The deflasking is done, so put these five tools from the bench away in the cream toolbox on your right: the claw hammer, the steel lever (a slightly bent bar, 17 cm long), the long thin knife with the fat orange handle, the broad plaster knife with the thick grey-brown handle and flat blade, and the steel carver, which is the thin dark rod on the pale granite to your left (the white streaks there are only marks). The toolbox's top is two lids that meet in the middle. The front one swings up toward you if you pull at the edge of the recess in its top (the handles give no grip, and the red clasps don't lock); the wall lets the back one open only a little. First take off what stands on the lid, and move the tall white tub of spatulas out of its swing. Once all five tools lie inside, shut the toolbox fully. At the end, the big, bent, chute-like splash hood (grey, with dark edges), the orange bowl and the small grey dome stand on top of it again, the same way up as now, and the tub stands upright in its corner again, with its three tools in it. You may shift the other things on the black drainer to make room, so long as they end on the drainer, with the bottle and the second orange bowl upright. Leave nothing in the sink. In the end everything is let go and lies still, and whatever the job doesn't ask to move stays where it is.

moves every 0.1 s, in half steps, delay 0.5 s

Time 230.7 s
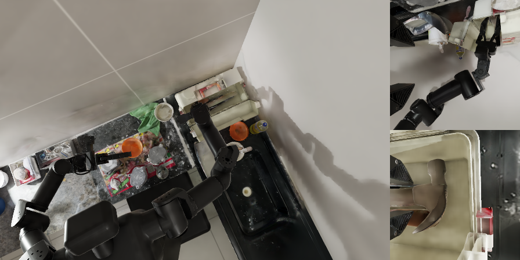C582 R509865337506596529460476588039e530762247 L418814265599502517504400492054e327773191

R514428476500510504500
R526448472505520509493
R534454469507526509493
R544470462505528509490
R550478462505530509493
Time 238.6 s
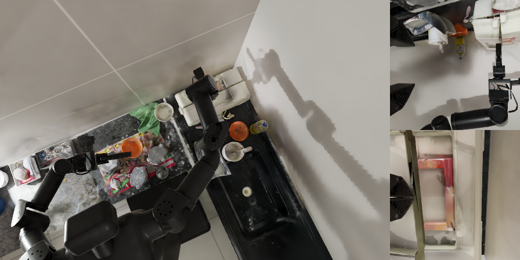C582 R526840350521597514588475539000e514744271 L418814265599502517504400492054e327773191

hold
R498504506
R495510511498500499500
R493508508
R493506506
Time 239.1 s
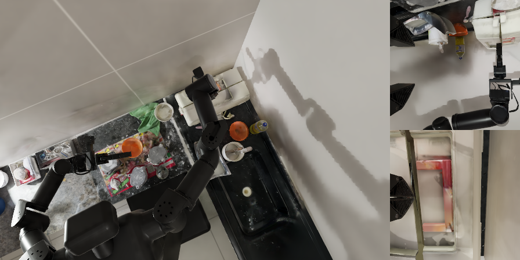C582 R526840350522597514588474539000e512743272 L418814265599502517504400492054e327773191

R497508507498500499500
R495510507e462502513
R494510504
R497508501
R496510500
R498512499
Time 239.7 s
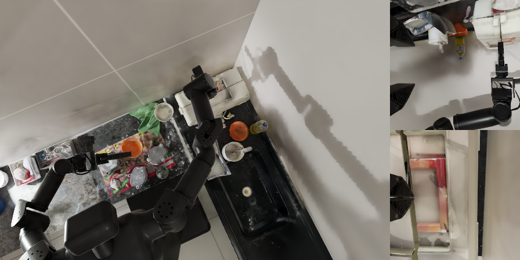C582 R525841352523596513588474539000e508744274 L418814265599502517504400492054e327773191

R496508498
R496508494
R496508494
R496508494
R496508494
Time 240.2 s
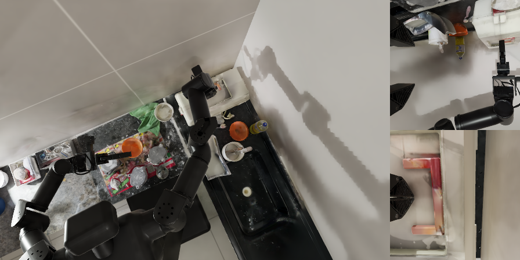C582 R525843354523596513588473539000e503744275 L418814265599502517504400492054e327773191

R496508494
R496508494
R496508494
R496508494
R496508494
R496508494
R496508494
R496508494
R501486481502500505500
R506462468507500509500
R523448453509500510514
R523454443508498512506
R523474432505496509507
R525490428504498506500
R520500428502498505500
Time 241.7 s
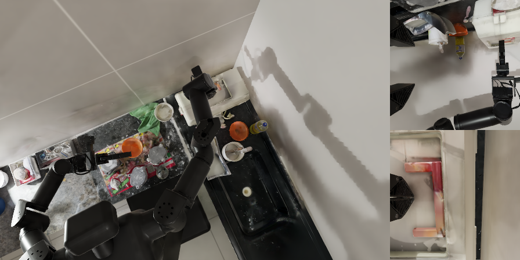C582 R524841352521597515589475539000e509743273 L418814265599502517504400492054e327773191

R525502428502498505505
R523506423502498505505
R527510418501498503500
R521510442
R520510441499498502505
